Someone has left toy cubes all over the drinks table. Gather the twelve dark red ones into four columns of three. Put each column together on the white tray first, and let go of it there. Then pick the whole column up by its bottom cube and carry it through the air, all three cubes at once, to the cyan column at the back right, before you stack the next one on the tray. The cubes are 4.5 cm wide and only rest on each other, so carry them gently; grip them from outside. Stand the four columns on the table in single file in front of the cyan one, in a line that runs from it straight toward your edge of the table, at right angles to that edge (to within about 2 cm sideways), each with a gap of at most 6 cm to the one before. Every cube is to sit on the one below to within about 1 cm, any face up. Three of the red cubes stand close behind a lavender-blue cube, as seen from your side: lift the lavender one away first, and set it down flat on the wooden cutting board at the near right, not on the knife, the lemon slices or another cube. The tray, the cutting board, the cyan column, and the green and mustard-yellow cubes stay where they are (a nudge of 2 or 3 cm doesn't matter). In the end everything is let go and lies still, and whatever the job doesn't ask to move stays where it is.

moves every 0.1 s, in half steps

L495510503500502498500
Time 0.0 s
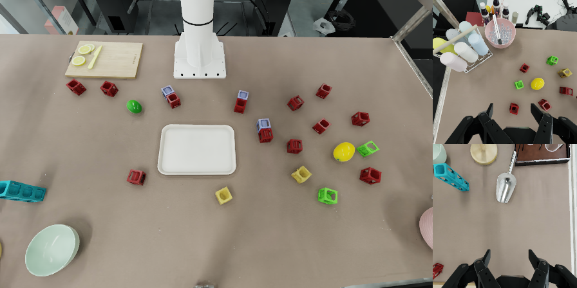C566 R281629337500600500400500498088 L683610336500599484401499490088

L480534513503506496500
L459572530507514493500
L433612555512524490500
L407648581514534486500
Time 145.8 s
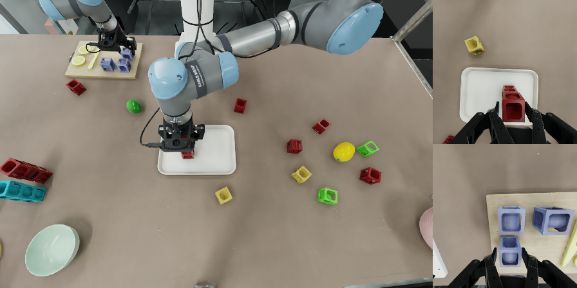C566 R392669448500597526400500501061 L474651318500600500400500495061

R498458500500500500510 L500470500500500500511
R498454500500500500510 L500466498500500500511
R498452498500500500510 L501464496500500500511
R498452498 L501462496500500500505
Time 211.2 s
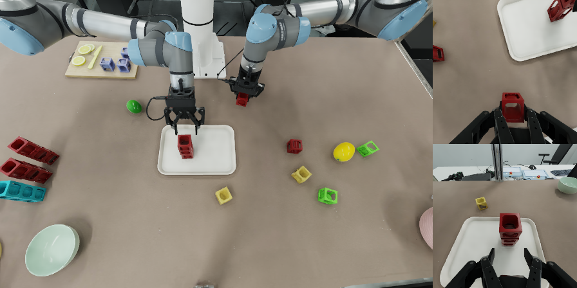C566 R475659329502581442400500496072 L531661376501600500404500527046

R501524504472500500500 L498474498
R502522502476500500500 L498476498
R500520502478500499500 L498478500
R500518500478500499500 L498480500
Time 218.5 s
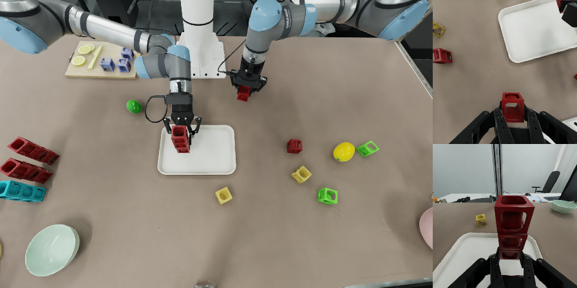C566 R473658319504558418400500495045 L531652376500600500404500527045

R480460501
R480460501
R480460501
R486468502
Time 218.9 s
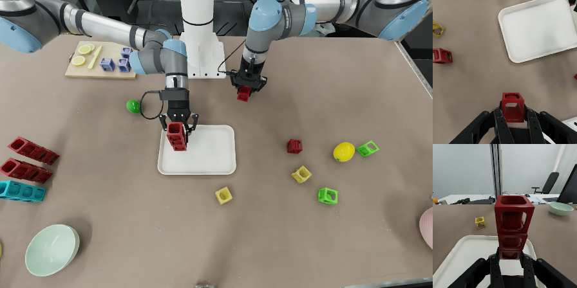C566 R470653319504558418400500495045 L531652376500600500404500527045

R490478500
R494488501
R498494500
hold
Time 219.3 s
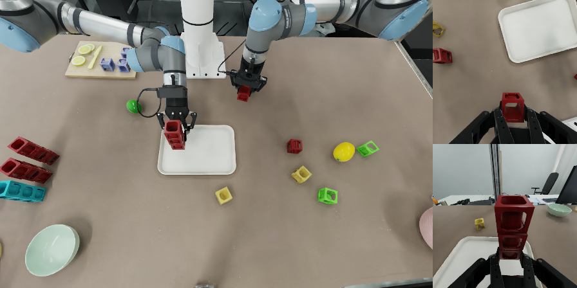C566 R469651319504558418400500495045 L531652376500600500404500527045

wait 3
R484504500500502500490
R439516499500508500490
R369532498502516500490
R290544498504526501490
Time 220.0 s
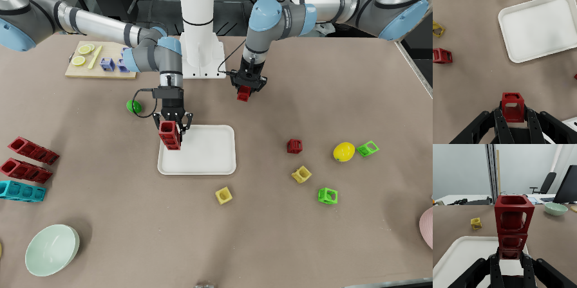C566 R462653319501558419400500498045 L531652376500600500404500527045

R212548503504534501490
R257538503504528501490
R213528511502534500490
R286516510502526500490
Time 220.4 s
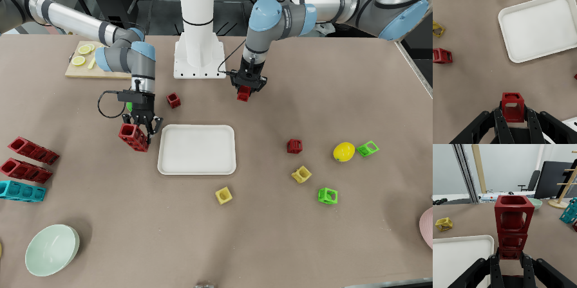C566 R431658319491559420401499511045 L531652376500600500404500527045

R236504519500534500490
R196488529500540500490
R249484525500534500490
R222468535498538500490
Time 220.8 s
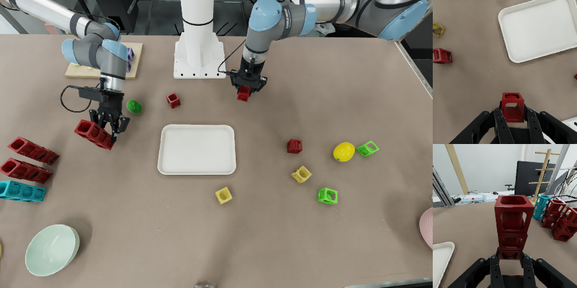C566 R399658322479559422403499525045 L531652376500600500404500527045

R299472528498528500490
R280458535498530500490
R280448539496530501490
R287442543496530501490
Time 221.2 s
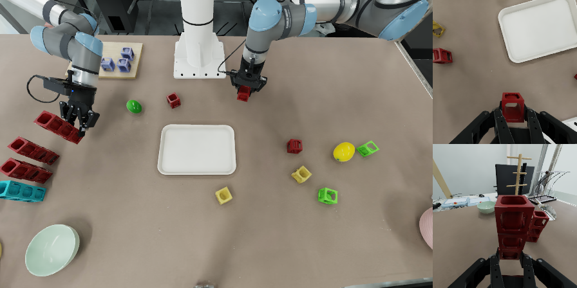C566 R372653326470559425407500537045 L531652376500600500404500527045

R327448536496526501490
R381462526496518499490
R429476515498512500490
R462488508498506500490
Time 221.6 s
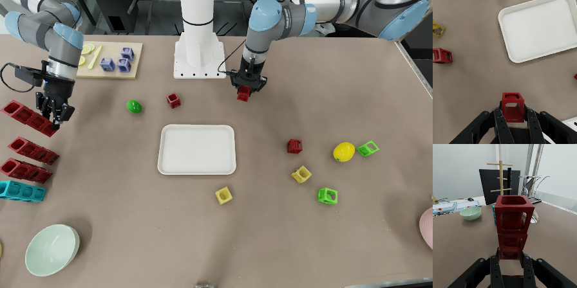C566 R356648329463557427411500545045 L531652376500600500404500527045

R483494506
R491498503
R496498501
hold
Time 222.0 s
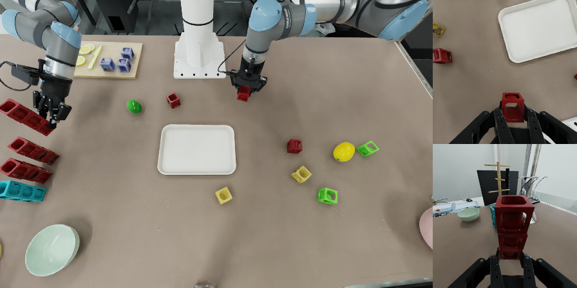C566 R354648330462557427411500546045 L531652376500600500404500527045

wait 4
L491504493
L472512471500496500490
L440524440500490500490
L404534402500482500490
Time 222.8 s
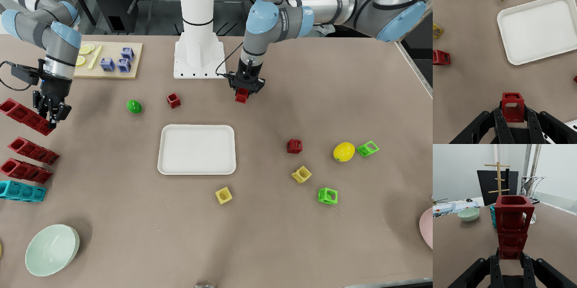C566 R354647330462557427411500546045 L528654373500600500403500525045

L371538367500474500490
L340532338500468500490
L321518317500466500490
L358506355500472500490
